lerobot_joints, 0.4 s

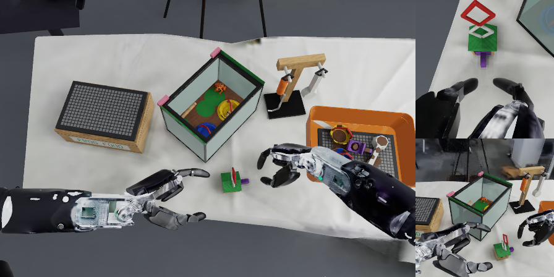R joints -60 -50 77 -83 -13 10 26, 354 -120 44, -21 50 -84, 96 28 -7, 22, tips 20 4 148, 13 49 146, 0 30 93, -13 21 91, -33 33 92. L joints -61 61 -82 -124 47 22 29, 266 7 154, 8 -98 -18, 96 3 29, 69, tips 19 -9 149, 29 77 138, 28 31 78, 40 30 74, 52 31 72. Camera 143 -19 770, 37 5 -93, 12 -99 0
{"right_j1.pos": -60.3, "right_j2.pos": -50.0, "right_j3.pos": 77.2, "right_j4.pos": -83.4, "right_j5.pos": -13.1, "right_j6.pos": 9.9, "right_j7.pos": 25.8, "right_grip.pos": 23, "right_thumb_x.pos": 20.0, "right_thumb_y.pos": 3.9, "right_thumb_z.pos": 147.5, "right_index_x.pos": 12.5, "right_index_y.pos": 49.1, "right_index_z.pos": 145.5, "right_middle_x.pos": -0.2, "right_middle_y.pos": 29.8, "right_middle_z.pos": 92.7, "right_ring_x.pos": -13.2, "right_ring_y.pos": 20.6, "right_ring_z.pos": 91.1, "right_little_x.pos": -33.4, "right_little_y.pos": 32.7, "right_little_z.pos": 92.3, "left_j1.pos": -61.3, "left_j2.pos": 60.6, "left_j3.pos": -82.1, "left_j4.pos": -124.2, "left_j5.pos": 47.2, "left_j6.pos": 22.4, "left_j7.pos": 28.9, "left_grip.pos": 73, "left_thumb_x.pos": 19.0, "left_thumb_y.pos": -9.3, "left_thumb_z.pos": 149.2, "left_index_x.pos": 28.6, "left_index_y.pos": 77.2, "left_index_z.pos": 137.7, "left_middle_x.pos": 28.1, "left_middle_y.pos": 31.4, "left_middle_z.pos": 78.4, "left_ring_x.pos": 39.8, "left_ring_y.pos": 30.2, "left_ring_z.pos": 74.4, "left_little_x.pos": 51.6, "left_little_y.pos": 31.5, "left_little_z.pos": 72.3}

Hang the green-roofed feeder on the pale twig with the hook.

{"right_j1.pos": -60.3, "right_j2.pos": -50.0, "right_j3.pos": 77.2, "right_j4.pos": -83.4, "right_j5.pos": -13.1, "right_j6.pos": 9.9, "right_j7.pos": 25.8, "right_grip.pos": 29, "right_thumb_x.pos": 20.1, "right_thumb_y.pos": 4.6, "right_thumb_z.pos": 147.4, "right_index_x.pos": 12.5, "right_index_y.pos": 48.4, "right_index_z.pos": 145.3, "right_middle_x.pos": -0.2, "right_middle_y.pos": 29.8, "right_middle_z.pos": 92.7, "right_ring_x.pos": -13.2, "right_ring_y.pos": 20.6, "right_ring_z.pos": 91.1, "right_little_x.pos": -33.4, "right_little_y.pos": 32.7, "right_little_z.pos": 92.3, "left_j1.pos": -45.7, "left_j2.pos": 71.9, "left_j3.pos": -67.8, "left_j4.pos": -130.6, "left_j5.pos": 27.9, "left_j6.pos": 25.2, "left_j7.pos": 26.4, "left_grip.pos": 81, "left_thumb_x.pos": 19.1, "left_thumb_y.pos": -8.9, "left_thumb_z.pos": 149.2, "left_index_x.pos": 28.6, "left_index_y.pos": 76.9, "left_index_z.pos": 137.7, "left_middle_x.pos": 28.1, "left_middle_y.pos": 31.4, "left_middle_z.pos": 78.4, "left_ring_x.pos": 39.8, "left_ring_y.pos": 30.2, "left_ring_z.pos": 74.4, "left_little_x.pos": 51.6, "left_little_y.pos": 31.5, "left_little_z.pos": 72.3}
